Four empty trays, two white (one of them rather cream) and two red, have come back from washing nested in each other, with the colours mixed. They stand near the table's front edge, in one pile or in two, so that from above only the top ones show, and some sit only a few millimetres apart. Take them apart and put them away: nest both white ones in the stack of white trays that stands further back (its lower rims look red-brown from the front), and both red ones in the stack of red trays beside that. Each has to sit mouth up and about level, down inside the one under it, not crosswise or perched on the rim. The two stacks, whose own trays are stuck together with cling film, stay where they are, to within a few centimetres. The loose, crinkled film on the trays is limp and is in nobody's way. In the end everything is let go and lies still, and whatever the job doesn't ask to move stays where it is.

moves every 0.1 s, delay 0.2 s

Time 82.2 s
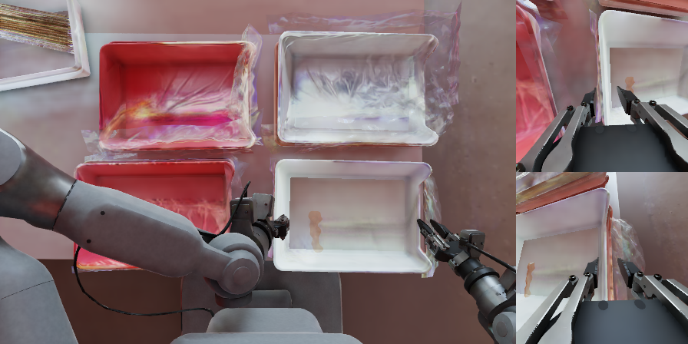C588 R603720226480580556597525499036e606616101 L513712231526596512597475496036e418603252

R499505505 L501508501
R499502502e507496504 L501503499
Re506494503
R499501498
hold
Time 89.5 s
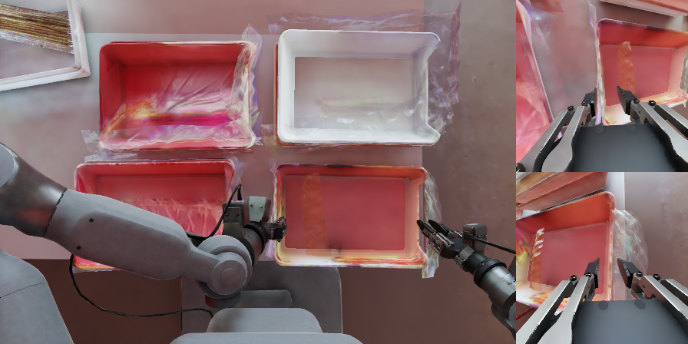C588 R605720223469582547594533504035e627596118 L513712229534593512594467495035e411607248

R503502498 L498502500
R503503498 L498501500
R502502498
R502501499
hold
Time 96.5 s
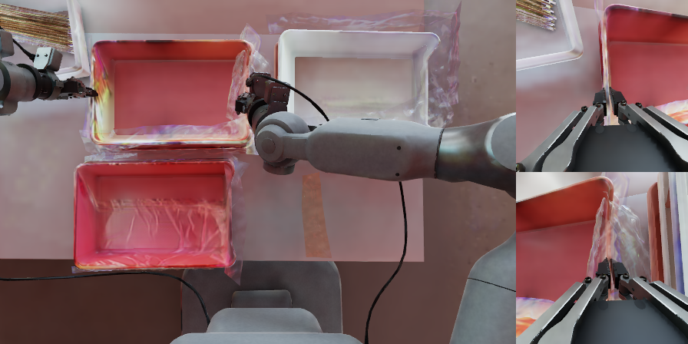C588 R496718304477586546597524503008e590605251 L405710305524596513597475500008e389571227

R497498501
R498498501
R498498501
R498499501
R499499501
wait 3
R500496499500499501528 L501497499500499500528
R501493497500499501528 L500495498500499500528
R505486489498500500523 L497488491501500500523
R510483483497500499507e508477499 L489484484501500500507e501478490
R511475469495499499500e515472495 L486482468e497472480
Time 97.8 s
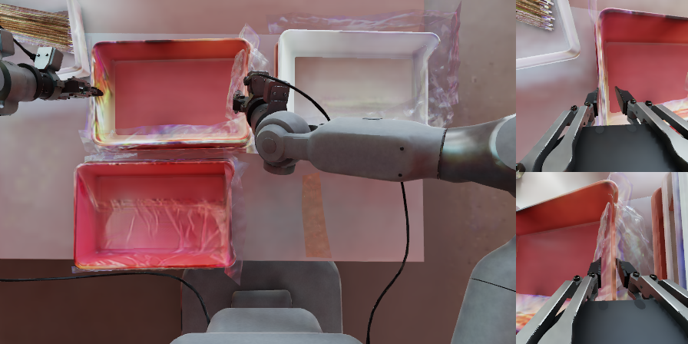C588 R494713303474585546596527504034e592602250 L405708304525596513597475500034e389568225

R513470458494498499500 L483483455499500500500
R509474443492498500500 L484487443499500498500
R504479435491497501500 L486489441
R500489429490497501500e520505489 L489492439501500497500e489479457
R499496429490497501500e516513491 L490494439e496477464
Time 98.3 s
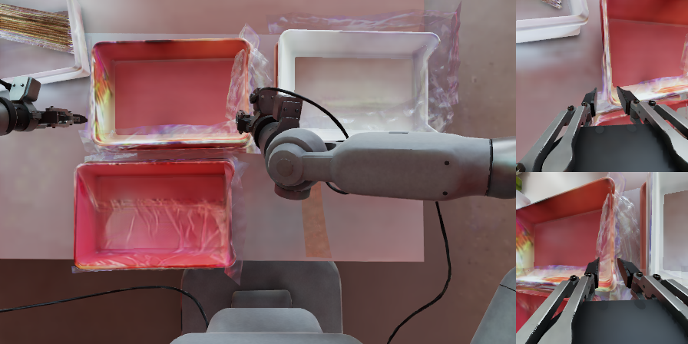C588 R496700285472588538596529504034e599594247 L399701284526596513596473499035e384558212

R494506426489497502500 L486498435499500498500
R494511427489497501500 L489500437
R493517429490497500500 L488503437500499498500
R491522429491497500500 L490504436
R493527437493498499500 L490507442499500499500
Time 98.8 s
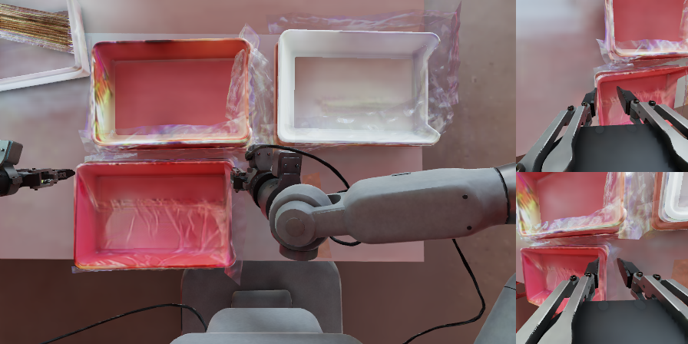C588 R491699252466591523594534503034e602599245 L394699254531594514595469497035e381549194

R494528445494499499500 L493509449
R497526463496499498500 L495511466
R500523476497499498500 L499512478
R503515490e489502504 L500508491
R507510495498501497500e494497503 L499504496
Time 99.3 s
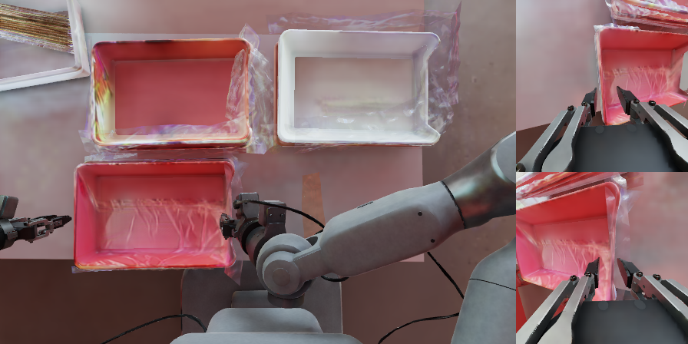C588 R485708229463592515593537503034e593609249 L391703231533594513595468497035e382546189

R508506499 L497501499
R508505499 L497501499
R507505499 L497502499
R507505499 L498501500
R505504499 L498501500
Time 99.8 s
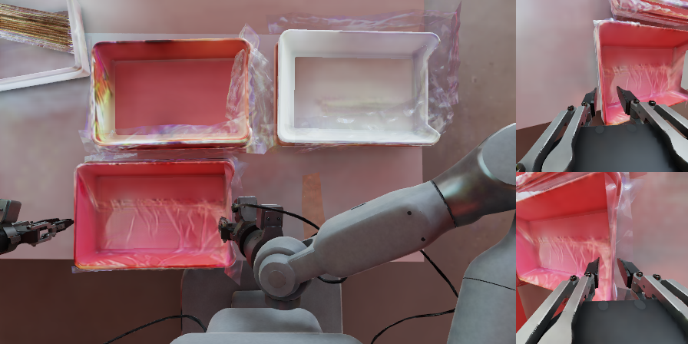C588 R484710227464592514593536503034e590610250 L392704230533594513594467497035e382546189

R503502499
R502501499
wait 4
R499508502500500497500 L502507501500499503500
R498515504500500494500 L503514502500498506500
R495520505500500494500 L511519503499499504500
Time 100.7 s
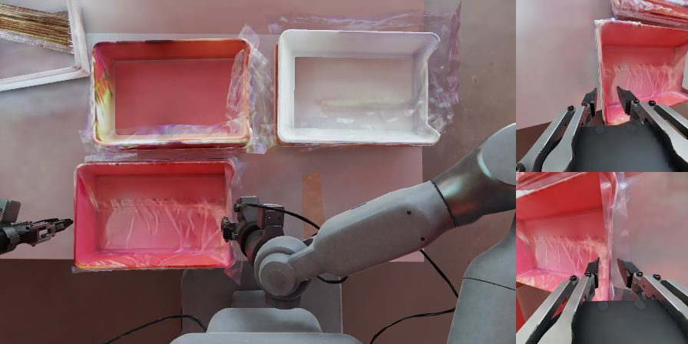C588 R486712227467593514594534502034e589610250 L390705230531594513595469498035e381547189

R495523506500500495500 L511522504499499503500
R496519505 L509518503
R497514503 L508512501
R498507501 L504506501
R498503500 L501502501
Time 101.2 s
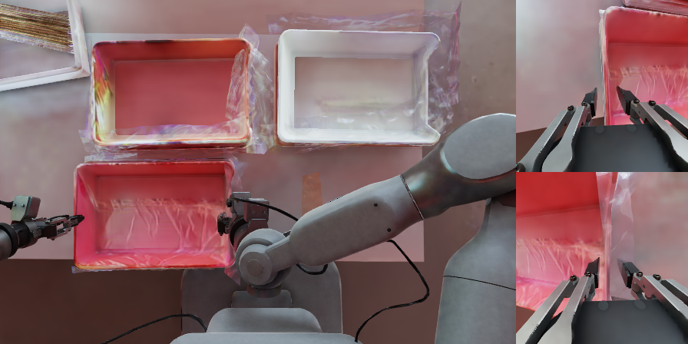C588 R484721229474596514597526502034e581614252 L393714231524596513597476500035e378553189

hold
hold
hold
hold
hold
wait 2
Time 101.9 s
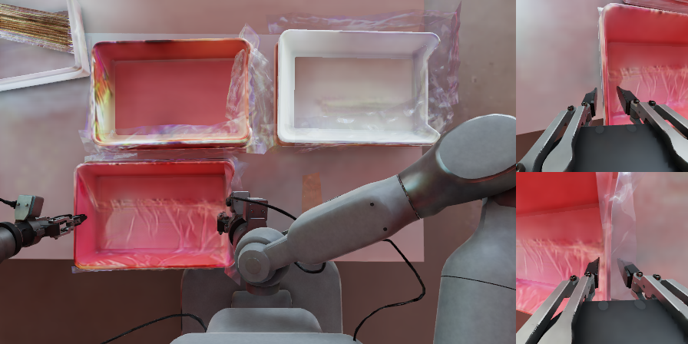C588 R484722229474596514597526502034e581615252 L393715231524596513597476500035e377554189

R500500500500500500466 L500500500500500500465
R500500500500500500466 L500500500500500500465
R500500500500500500476 L500500500500500500476
R499500500500500501493 L501500500500500500493
R499500500500500501493 L501500500500500500493
R500499500500500500493 L501500500500500500493
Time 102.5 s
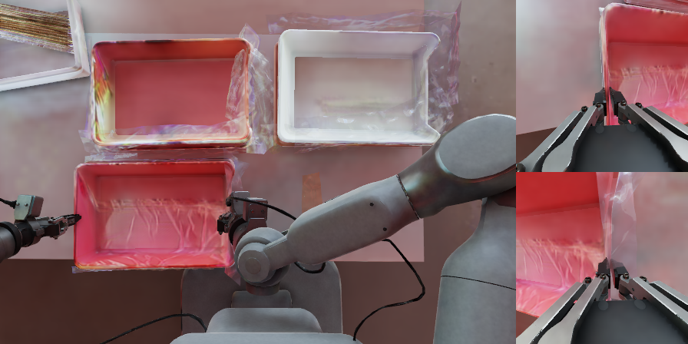C588 R484722229474596513597526502008e581615252 L393715232524596513597476500008e377554189

hold
hold
R500493500 L501493500
R500486501 L501487501
R499473505 L501474505
R499464509 L501465509
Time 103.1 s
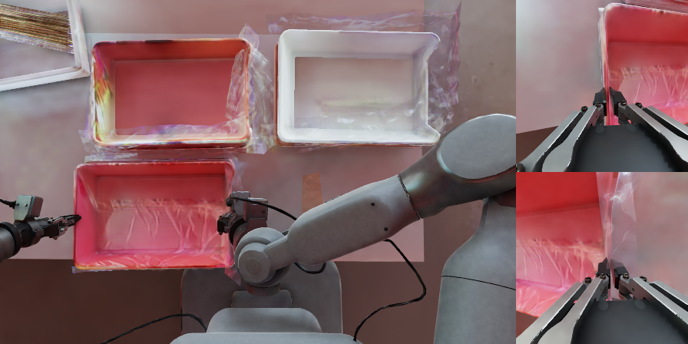C588 R484721229474596513597526502008e581613252 L393713231524596513597476500008e378552190

R500454523 L501455523
R501449533 L503450533
R502451548e530482491 L504452548
R503457555e529491489 L504459555
R504467562 L505469563e507497512
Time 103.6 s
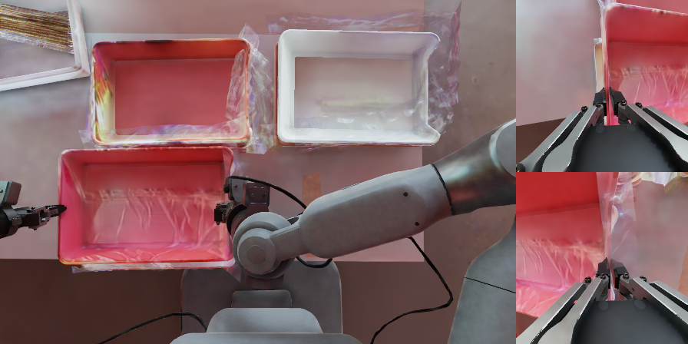C588 R485702238475596512597525503008e588602252 L394694240524596512597476501008e388539190

R505473566 L507475566502501499493
R507482569501501500493e511502494 L508485569
R508489570e507509496 L509491569e513508546
R509501568 L511502568e518512555
R511509567 L512510567501500500493
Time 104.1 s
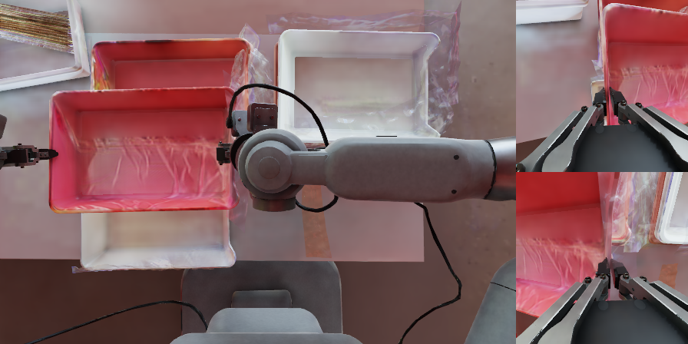C588 R489689268475596513597525504008e597599248 L397682270525596513597475501008e392539199

R511522561 L512524560
R510532556 L511533556
R507538538 L508539539e518533549
R505538526 L506538527e518530540
R502531512 L503531513
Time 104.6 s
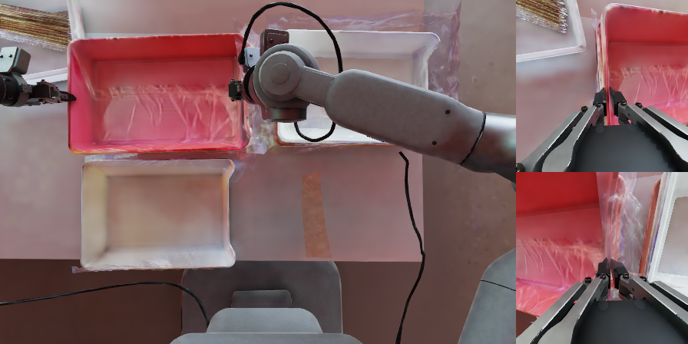C588 R494698298475596514597525503008e595604249 L402692299525596514597475501008e398550224

R501524506 L502524507
R500518504 L502518505
R500516502e493499503 L501516503
R500509501e495495503 L501509502e506506508
R500502502 L502502502e506501506
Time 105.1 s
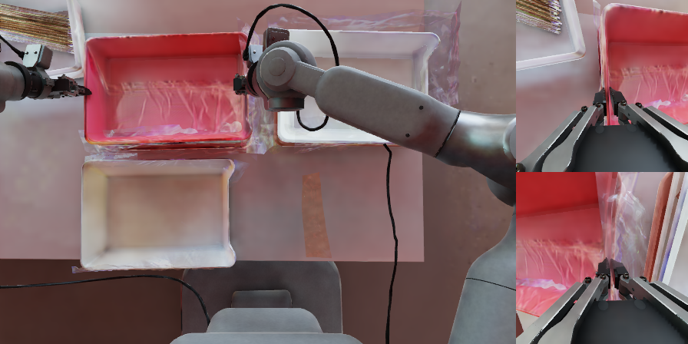C588 R495711303475596513597525503008e591610249 L403705304525596513597475501008e402560235

R499498502 L501498503
R499499501 L500498502
R499498501 L501498502
R499498501 L501499502
L500499502
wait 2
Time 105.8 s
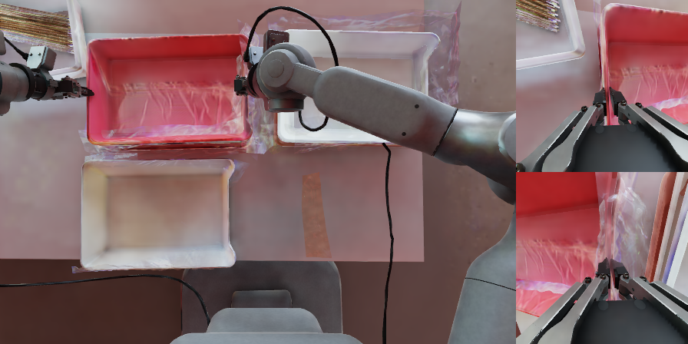C588 R495713303475596513597525503008e590609250 L404707304525596513597475501008e404561236

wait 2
R500497499500499500528 L500497499500500500528
R501495499500499500528 L499495499500500499528
R503486496500500500523 L496489495500500500523
R508481494500500499508 L490486490500500501507
R509471484 L487484475
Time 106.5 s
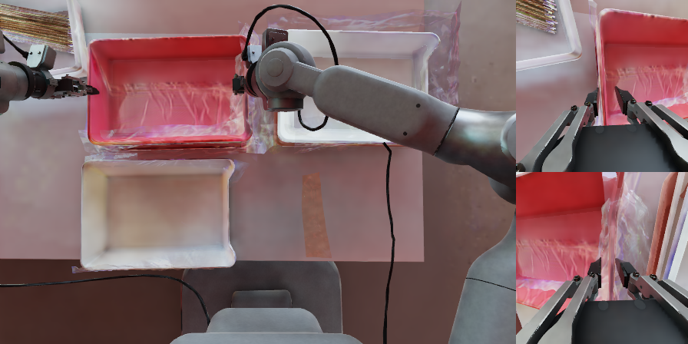C588 R494710302474596513597526503034e592607249 L405705304526595514596473500034e403559234

R509465473500500501500 L486485462500499499500e491476476
R505470455 L486490450501499499500e487477470
R502479442500499502500 L485495444501499499500
R496493431499498502500 L488501440
R495502432499498502500 L489504441500499498500
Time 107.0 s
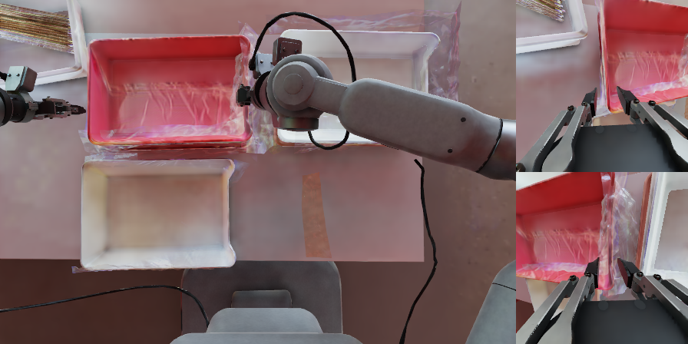C588 R497696290473595514596527502035e600601246 L400698289527595515596473499035e399551225

R493513432499498502500 L491507441501500498500e477495463
R494520431499498502500 L490510441e477498463
R493525432 L492512443501499498500
R491527433498498501500 L492513444
R489532436498498501500e480511510 L493516442500499499500
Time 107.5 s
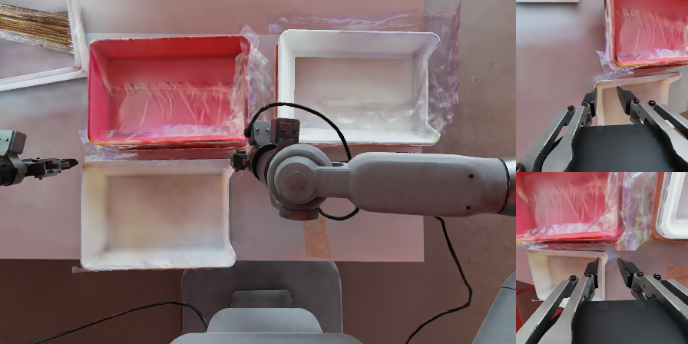C588 R492698260468594515595532503035e605605243 L395701261530594517595470498035e389547209

R489535438498499501500e472510515 L494517443500499499500
R493536450 L495519449e485510483
R493535458 L496519456e485513485
R494529474e473508510 L498516473
R497524486e476497511 L499515484
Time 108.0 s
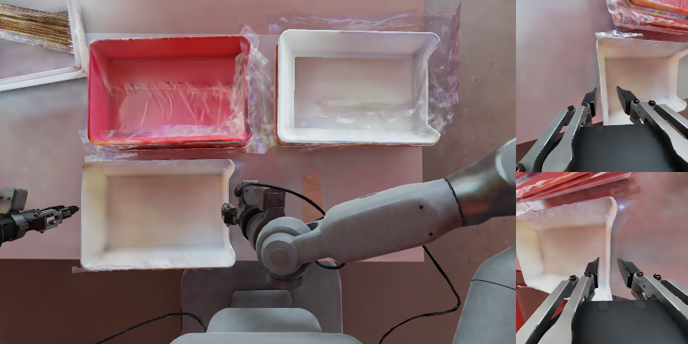C588 R485713233465593514594535503035e595612247 L392709235532593518595468497035e384549201

R502514500 L499509493
R504507501 L499504496
R503503501 L498502499
R503503500 L498502499
R503503500 L498502499
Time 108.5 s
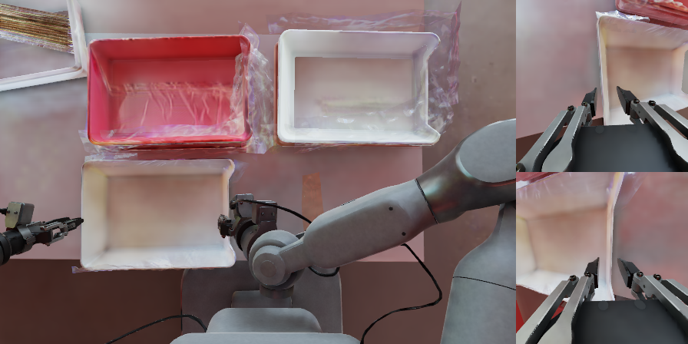C588 R483720228465593513594534503035e587614250 L393713230532593518595468498035e381553199

R503502500 L498501499
R502502500 L499501499
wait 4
R499506501500500498500 L500506501500499502500
R498511502500501495500 L501512503500499505500
R495516503500501494500 L506516504500499505500
R493517504500501495500e476506505 L509517505500500504500
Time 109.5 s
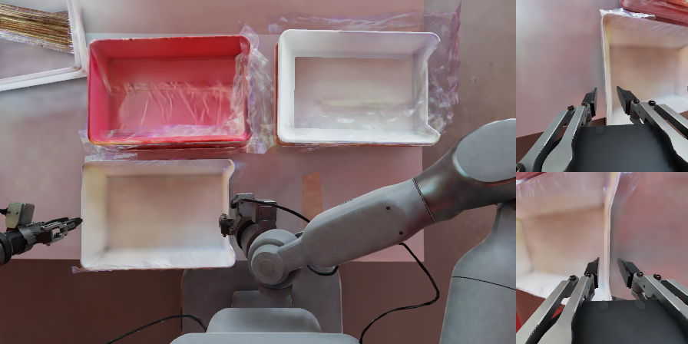C588 R484722228468594513595532503035e585615251 L391715230529594518596471499035e380554199

R494515504 L508514504
R496511503 L506510504
R499506501 L502505502
R498502500
hold
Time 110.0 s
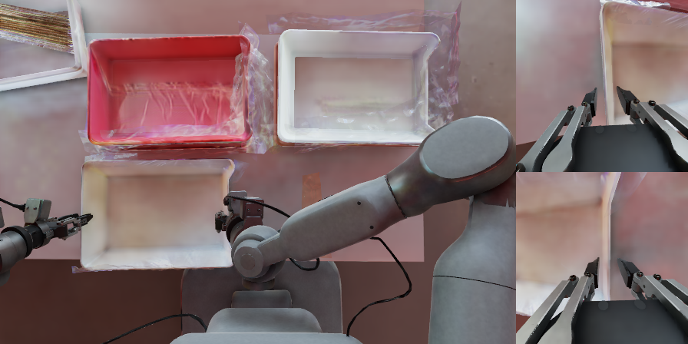C588 R482729230474596513597526502035e578618252 L394721232524595518597475499035e378559199

hold
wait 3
R500500500500500500465 L500500500500500500465
R500500500500500500465 L500500500500500500465
R500500500500500500476 L500500500500500500476
R500500500500500500492 L500500500500500500492
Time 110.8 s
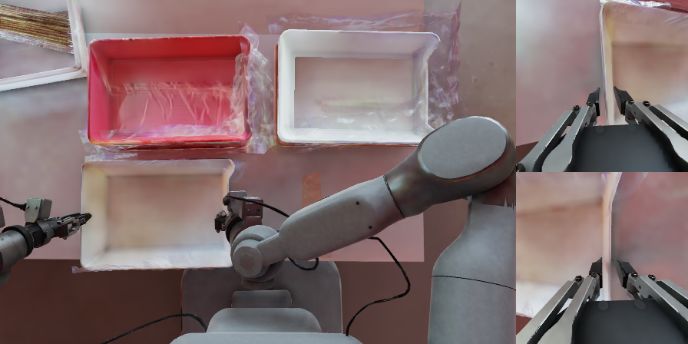C588 R482729229474596513597526502017e577618252 L394721232524595518597475499017e377559199

R500500500500500500492 L500500500500500500492
R500500500500500500492 L500500500500500500492
R500493501 L500494500
R500486501 L500487500
R501472503 L500472502
R501461505 L501462504
R504448512 L503449511
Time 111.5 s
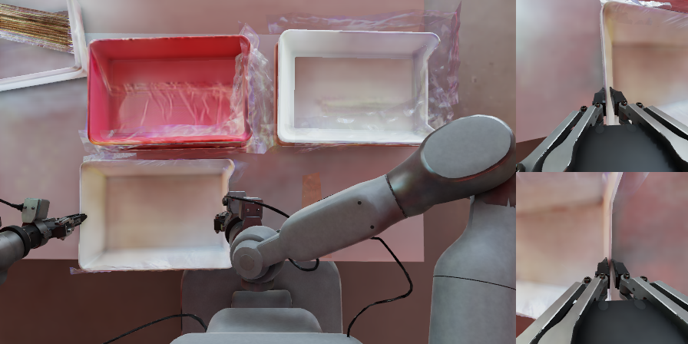C588 R482724229474596513597526502009e579614252 L394716232524595518597475499010e382552199

R507440517 L506441516
R514438526e540473490 L514440526
R521441530e548480483 L520443530e536458481
R530449534 L530450536e531467482
R536454539 L535456541
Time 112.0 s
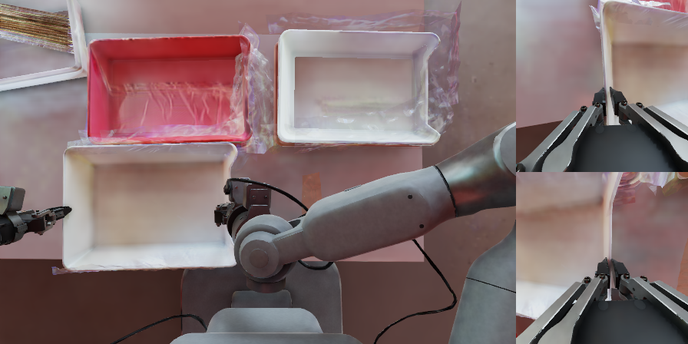C588 R486700237474596512597526502009e590602250 L399692239525595517597475500010e396534198

R543463539e555489464 L543464542
R547469539e553497459 L547470542
R551477536 L551477540
R554481536 L553481540e513496510
R556486535501502500492 L555487538e510500515
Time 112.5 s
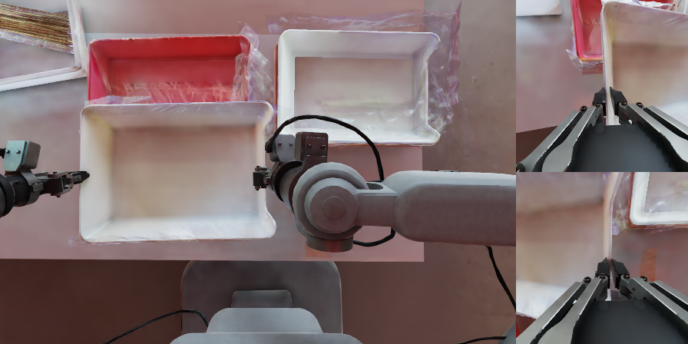C588 R507681255474596513596526503009e617595234 L419674257525595518597475501010e410522196

R557489536 L557489539501503500492
R559493534500503500492 L558493537501503500492
R560495534 L559496536e496514526
R561499533 L560500534e405578519
R562502533 L562501534501502499492
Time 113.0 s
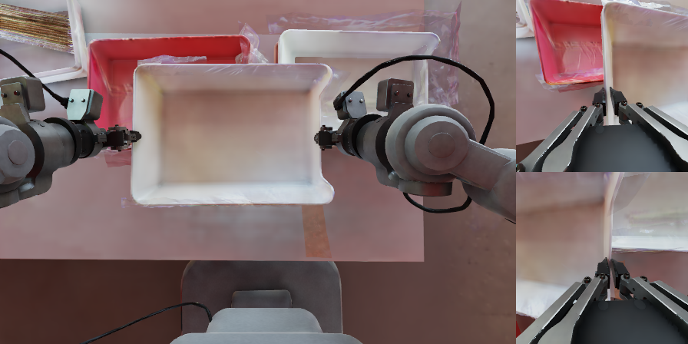C588 R535676271474596513596526502009e633592213 L447669275524595517597475499010e416525206

R566506534501504499492 L567501538e404662544
R568509534501504499493 L570500544e454652558
R570511533501503498493 L572503548502497498492e494620564
R579513533501502497492e463396516 L578509548501496497492e524591567
R589517534501503498492e462418519 L586516543500497495492e545565565
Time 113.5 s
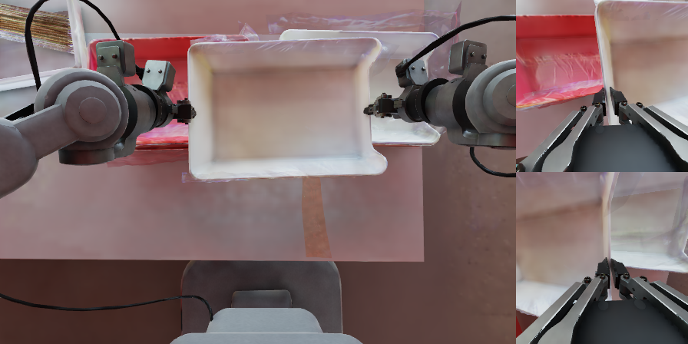C588 R559680284472595513596528501009e636584204 L471673287522596516598479494010e390562222

R592519533500503499492e466447522 L587521529499501493492
R577525528e479485524 L573527520500502495492
R561533525 L559534519
R541539516 L540539514e535542521
R528537513e488517526 L528538510e525544513
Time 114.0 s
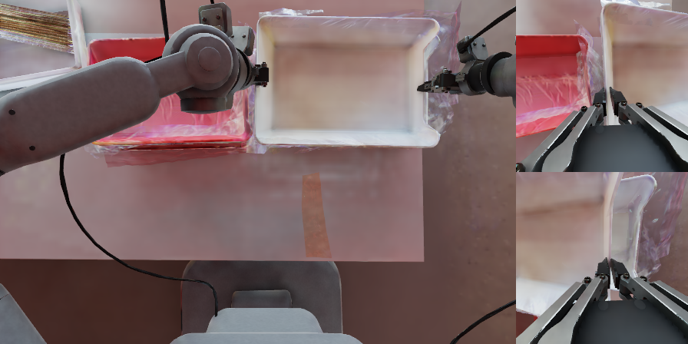C588 R593691298474596514596526500009e624561215 L505684304524595518597476496009e408587247

R516529509e484508525 L516531505
R511523505 L510523503
R506518503 L505518501
R503517502e489504514 L503517500
R501509503e490500511 L501510500
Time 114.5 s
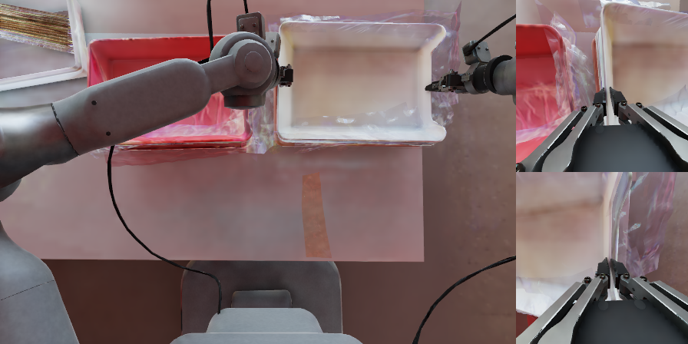C588 R604708302474596513596527499009e620569225 L515700308525595518597476496009e419601253

R502502501 L502503500
R502499502 L502500500
R501499502
R501499502
R501499501
hold
R501496501501500500527 L500496499500500500528
R502493500501500500528 L499493499500500500528
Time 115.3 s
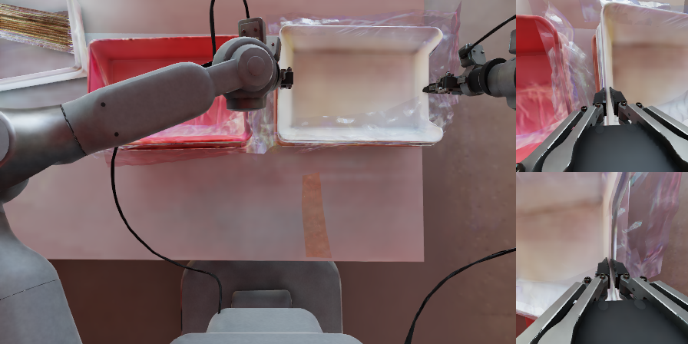C588 R604710302474596514596526499009e617570228 L516703308525595518597476496009e420603253

R504484495500500500523 L496483496500500500522
R505477490499500500507e494476494 L492476493500500500506
R509466479e496464483 L489464482
R514459468 L485457471e471489486
R516464451 L483460455e465494481
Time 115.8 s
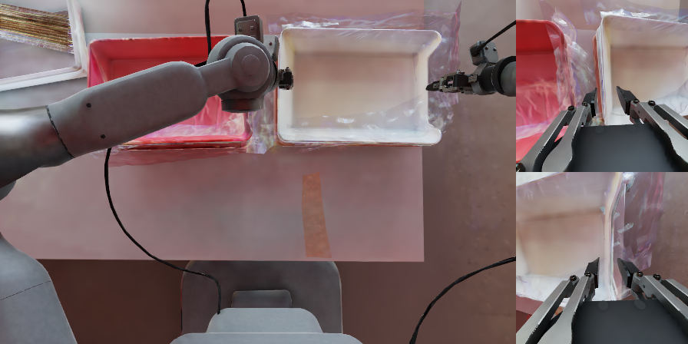C588 R606702300474596515597526499035e618564224 L513696305525595517597476496034e416600251

R515471441e509463452 L484467444
R512484440e502469461 L484480441
R513491444 L485487447
R509497458 L487495460e481505485
R505499471e494487492 L491498472e487507489
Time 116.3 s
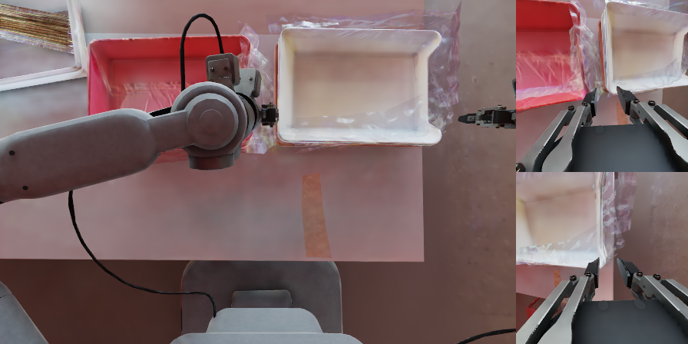C588 R615688277475596515597525499035e620547206 L504681282525595518597475497035e401596243

R500500486e491491503 L496500486
R500501492 L498500495
R498501497
R498501498
R498501498
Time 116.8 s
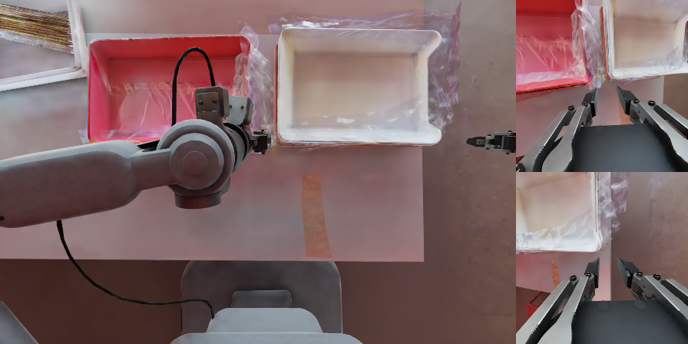C588 R618687268475596514597526499035e619543201 L502680273525595517597475496035e396597239

R498501498
R498501499
hold
hold
hold
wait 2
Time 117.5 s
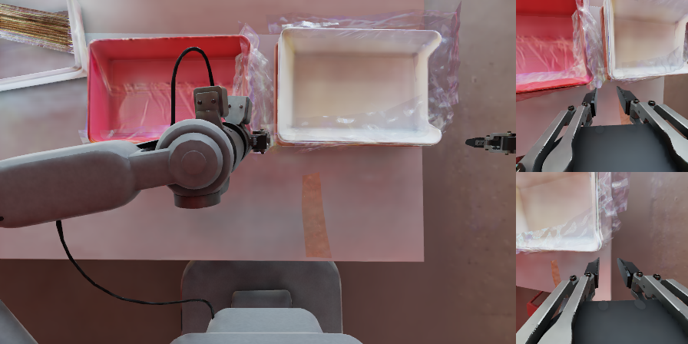C588 R618688267475596514597526499035e619543201 L501680273525595518597475496035e396597238

hold
hold
hold
hold
hold
